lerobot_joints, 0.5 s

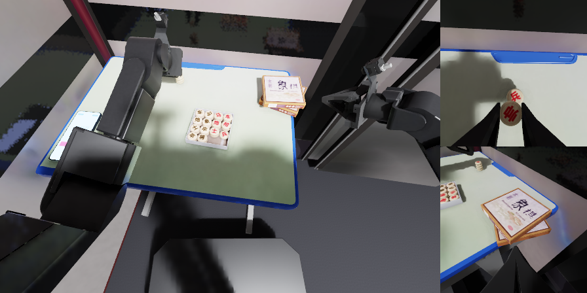R joints -14 41 9 -89 -48 41 35, 573 -250 75, 60 67 -43, 74 -67 0, 0. L joints 34 -10 -20 83 16 13 -69, 708 163 73, 68 -8 -73, -11 -99 0, 24. Torso joints 120. Base. Camera 217 24 449, 51 0 -86, -1 -100 0
{"right_j1.pos": -13.6, "right_j2.pos": 40.5, "right_j3.pos": 9.1, "right_j4.pos": -89.5, "right_j5.pos": -48.1, "right_j6.pos": 40.9, "right_j7.pos": 35.3, "right_grip.pos": 0, "left_j1.pos": 34.0, "left_j2.pos": -10.3, "left_j3.pos": -20.4, "left_j4.pos": 82.8, "left_j5.pos": 16.1, "left_j6.pos": 12.8, "left_j7.pos": -68.5, "left_grip.pos": 24, "t1.pos": 120.0, "forward.pos": 0.0, "left.pos": 0.0, "turn_left.pos": 0.0}

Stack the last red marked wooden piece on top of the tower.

{"right_j1.pos": -13.6, "right_j2.pos": 40.5, "right_j3.pos": 9.1, "right_j4.pos": -89.5, "right_j5.pos": -48.1, "right_j6.pos": 40.9, "right_j7.pos": 35.3, "right_grip.pos": 0, "left_j1.pos": 34.6, "left_j2.pos": -9.6, "left_j3.pos": -20.8, "left_j4.pos": 80.6, "left_j5.pos": 16.0, "left_j6.pos": 12.6, "left_j7.pos": -66.1, "left_grip.pos": 18, "t1.pos": 120.0, "forward.pos": 0.0, "left.pos": 0.0, "turn_left.pos": 0.0}
